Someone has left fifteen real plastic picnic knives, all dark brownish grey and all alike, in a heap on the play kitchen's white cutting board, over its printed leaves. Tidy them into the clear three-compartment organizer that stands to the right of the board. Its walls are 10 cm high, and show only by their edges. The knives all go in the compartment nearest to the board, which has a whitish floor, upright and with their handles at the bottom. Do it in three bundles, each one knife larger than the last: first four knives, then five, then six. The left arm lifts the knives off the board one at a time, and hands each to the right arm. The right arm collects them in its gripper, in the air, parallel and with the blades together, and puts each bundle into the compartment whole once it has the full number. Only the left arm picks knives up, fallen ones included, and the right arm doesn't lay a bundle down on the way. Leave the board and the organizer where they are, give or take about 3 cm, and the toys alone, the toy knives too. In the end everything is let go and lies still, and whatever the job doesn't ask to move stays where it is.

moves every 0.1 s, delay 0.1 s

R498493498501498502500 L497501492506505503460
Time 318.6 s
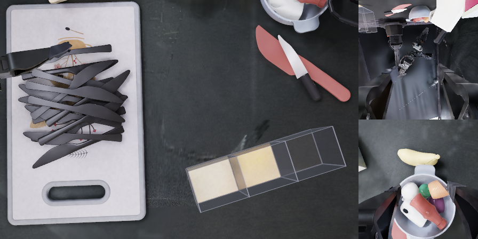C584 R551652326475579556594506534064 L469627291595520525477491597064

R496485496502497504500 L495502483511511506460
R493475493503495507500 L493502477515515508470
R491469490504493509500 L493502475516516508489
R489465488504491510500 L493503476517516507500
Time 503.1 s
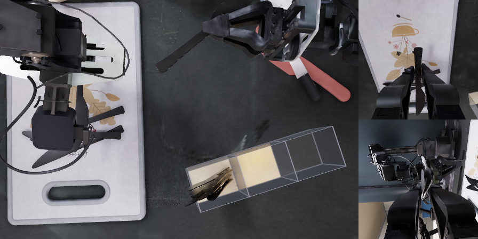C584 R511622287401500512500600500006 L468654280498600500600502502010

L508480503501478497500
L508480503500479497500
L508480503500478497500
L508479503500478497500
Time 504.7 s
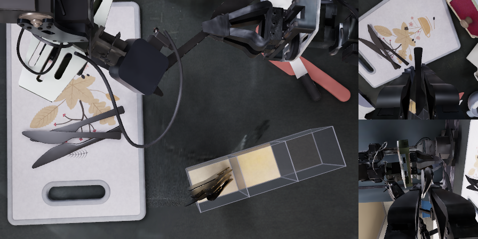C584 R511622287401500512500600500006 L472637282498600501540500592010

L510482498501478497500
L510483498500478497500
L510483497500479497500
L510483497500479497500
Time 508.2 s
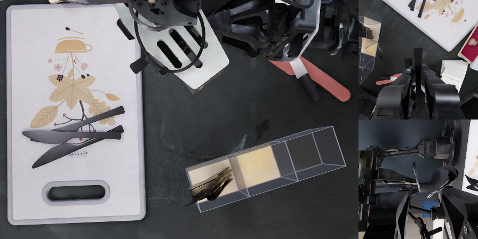C584 R511622287401500512500600500033 L500620279501600500437500577010

L516502500
R500500500500500500467 L508502500
R500500500500500500467 L503501500
R500500500500500500480
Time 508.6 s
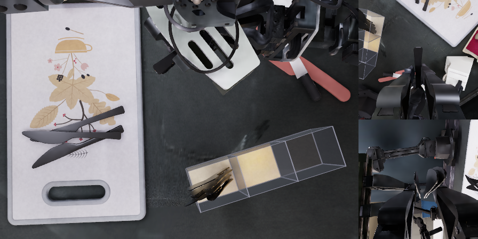C584 R511621287401500512500600500015 L505620279500600500437500577010

R500501500500500500490
R500501500500500500490
R500500500500500500491
L500500500500500500513
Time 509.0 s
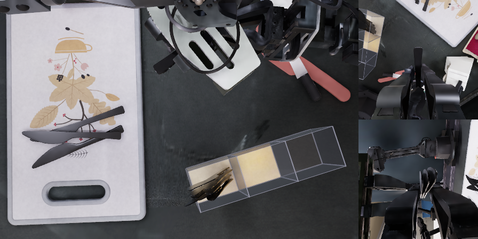C584 R511621287401500512500600500010 L505620279500600500437500577010

L500500500500500500513
L500501500500500501510
hold
hold
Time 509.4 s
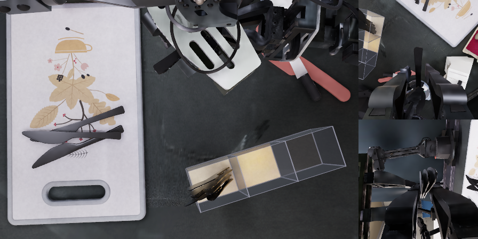C584 R511621287401500512500600500010 L505620279500600500437500577022

hold
hold
L498495499
L495489498
L484487494
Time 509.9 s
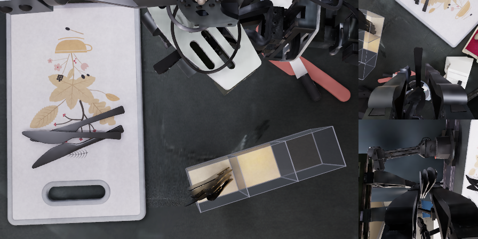C584 R511621287401500512500600500010 L505620279499600500437499577023

L473486490
L469488495500509498500
L470492501500517499500
L472498507500521499500
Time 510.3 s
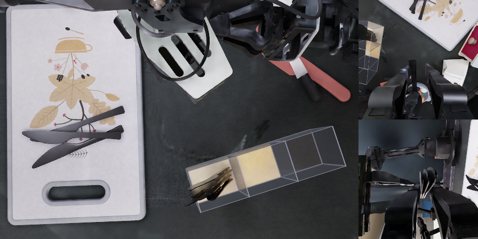C584 R511621287401500512500600500010 L497617277499600500443500582023

L473501508500521500500
L473503507500521500500
L473506506500521500500
L474509504500521500500
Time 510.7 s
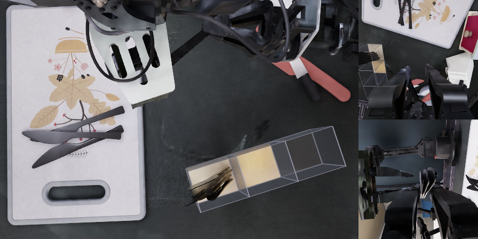C584 R511621287401500512500600500010 L489617277500600500469500595023

L475512501500521500500
L477514498500521500500
L478516495500521500500
L479518492500522500500
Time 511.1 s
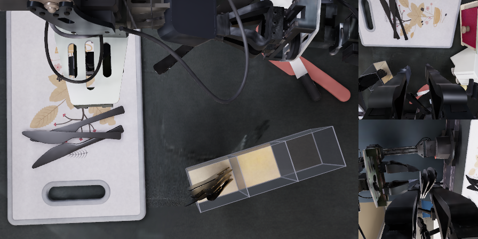C584 R511621287401500512500600500010 L481621278500600500496500600023

L480518490500523500500
L481519489500523501500
L481519488500523501500
L481519488500522501500
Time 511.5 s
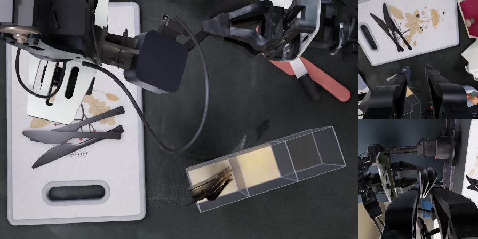C584 R511621287401500512500600500010 L475626274501600501525499597023

L481520488500522501500
L481520489500523501500
L481521489500523501500
L481521489500522501500
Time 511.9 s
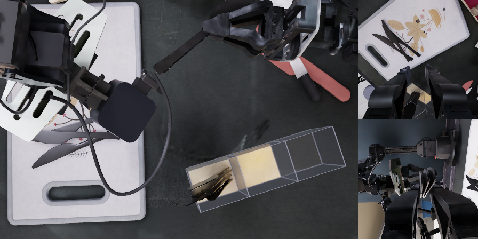C584 R511621287401500512500600500010 L470632270501600501552499585023

L481521488500522501500
L481521489500522501500
L480521489500523501500
L480521489500523501500
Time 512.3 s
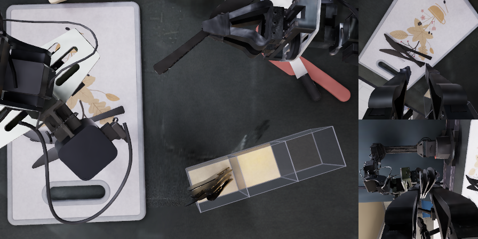C584 R511621287401500512500600500010 L464638267502600501574498567023

L480521489500523501500
L481522489500522502500
L481523489501522502500
L484525489501522502500
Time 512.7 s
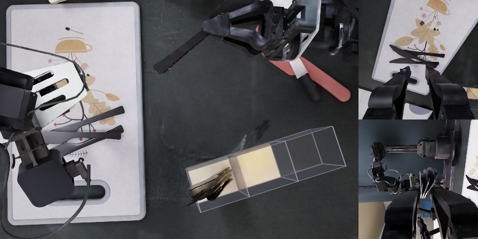C584 R511621287401500512500600500010 L459644263503600501590497542023

L486526489500523502500
L493527490500523502500
L497528490500522502500
L503528491501522503500
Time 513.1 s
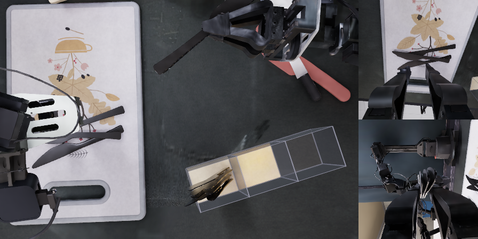C584 R511621287401500512500600500010 L457650259504600500599496514023

L507526493501522503500
L512523495501522503500
L517519496500522502500
L519517496500522501500
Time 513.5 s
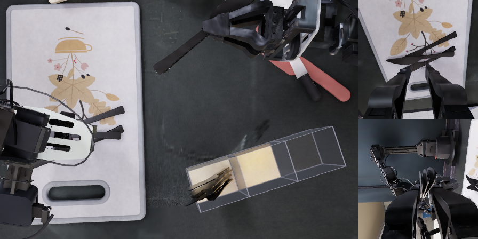C584 R511621287401500512500600500010 L461658257502600501599498484023

L517515498500520501500
L511511499500512501500
L509509500500513501500
L508509501500515502500
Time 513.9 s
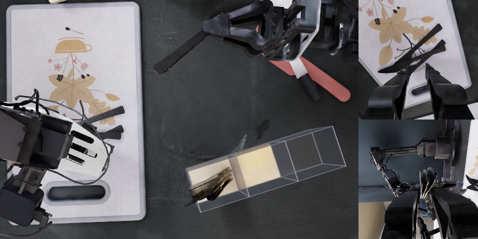C584 R511621287401500512500600500010 L466661255503600501592498460023

L506509502500511502500
L505508502500511502500
L505508502500512501500
L504508502499512501500
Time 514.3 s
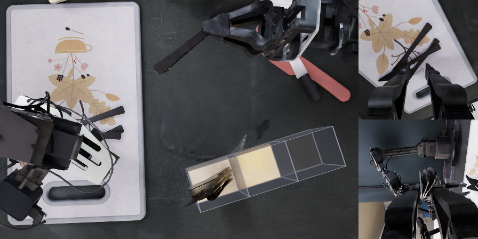C584 R511621287401500512500600500010 L469663255502600501583499444023

L504509501500513501500
L504509502500515502500
L504508502500513502500
L502506502500506501500
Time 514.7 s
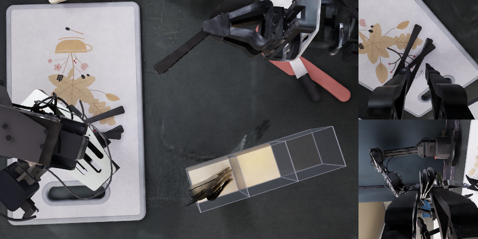C584 R511621287401500512500600500010 L470664255502600500570499429023

L500505503
L499505502
L498505503
L497505503
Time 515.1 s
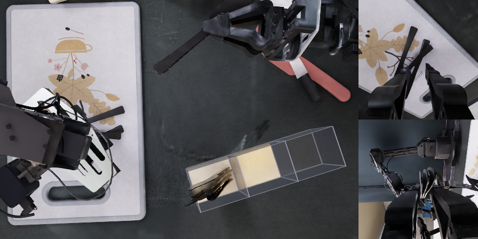C584 R511621287401500512500600500010 L471665255503600500567498426023

L497505503
L497503503
L498503501
L498502501
L498501501
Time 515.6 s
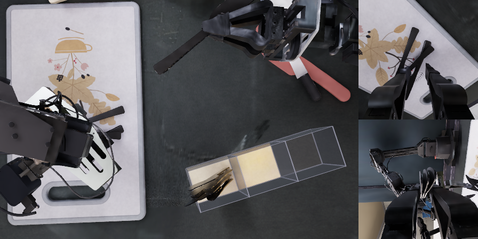C584 R511621287401500512500600500010 L471665255502600500568499427023

L498501501
hold
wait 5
L502502500500509500500
L503505500500517500500
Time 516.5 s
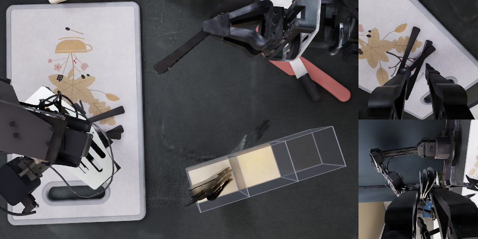C584 R511621287401500512500600500010 L471666256501600500567499426023

L503507500500521501500
L503507500500522500500
L502506499500523500500
L502506499500523500500
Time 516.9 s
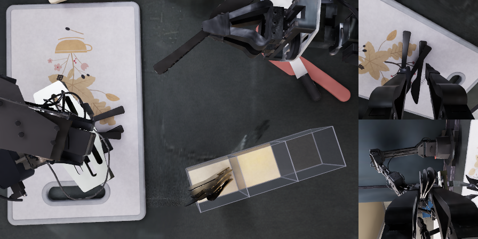C584 R511621287401500512500600500010 L472668256501600500545499411023

L500506500500523501500
L500506501500522501500
L499505501500522500500
L499504500500523500500
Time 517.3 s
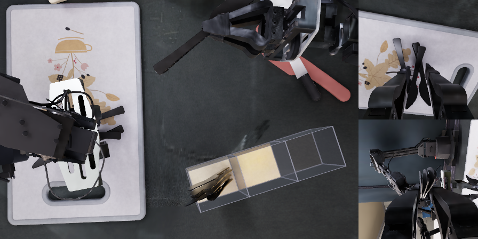C584 R511621287401500512500600500010 L472669256501600499518499402023

L500503500500514500500
L500502500500506500500
hold
hold
